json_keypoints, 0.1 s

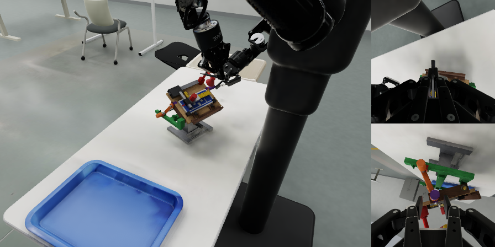R 313 -71 171, 36 80 -48, -93 27 -26, 40. L 211 110 310, -27 -23 -93, 23 93 -30, 6. Camera -76 807 677, 41 -69 -60, -86 -52 1
{"right": {"points": [269.4, -167.1, 228.1, 341.0, -79.3, 178.5, 285.2, -63.2, 162.8]}, "left": {"points": [243.5, 138.1, 421.7, 214.2, 122.2, 305.7, 208.3, 97.9, 313.5]}}

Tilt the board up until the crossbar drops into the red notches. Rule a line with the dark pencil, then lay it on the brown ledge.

{"right": {"points": [262.3, -179.9, 234.7, 334.2, -92.3, 184.7, 277.6, -76.0, 169.1]}, "left": {"points": [243.4, 137.7, 421.8, 213.5, 119.1, 306.7, 209.0, 100.5, 312.6]}}
